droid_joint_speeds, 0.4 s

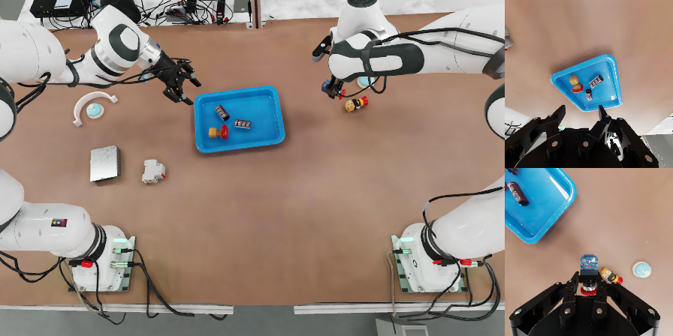R joints 17 12 10 -121 -3 132 -23, 505 -267 151, -1 -1 -100, 80 -60 0, 39. L joints -1 12 -21 -123 -41 129 -67, 489 219 180, -16 -55 -82, 96 -27 -1, 75. Camera -144 -28 1029, 38 5 -92, 0 -100 -6

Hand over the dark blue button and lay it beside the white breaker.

[0.11, 0.08, 0.09, 0.12, -0.05, -0.04, -0.03, 1.00, -0.16, 0.10, -0.06, 0.11, 0.01, 0.12, -0.19, 0.15]
